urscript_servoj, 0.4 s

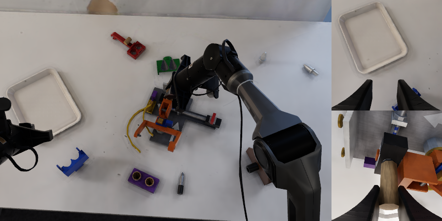R joints 19 127 -105 34 60 103, 414 12 115, 4 52 -85, -100 5 -1, 19. L joints 7 49 -46 -2 54 1, 228 331 247, 58 12 -81, 17 -99 -2, 27. Camera -1 -14 873, 43 4 -90, 6 -100 -2
servoj([0.3391, 2.2187, -1.8370, 0.5864, 1.0528, 1.7928]) # right
rq_move(207) # right
servoj([0.1308, 0.8546, -0.8016, -0.0288, 0.9473, 0.0117]) # left
rq_move(185) # left

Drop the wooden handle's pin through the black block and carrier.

servoj([0.3553, 2.2399, -1.8795, 0.5711, 1.0688, 1.8102]) # right
rq_move(221) # right
rq_move(186) # left
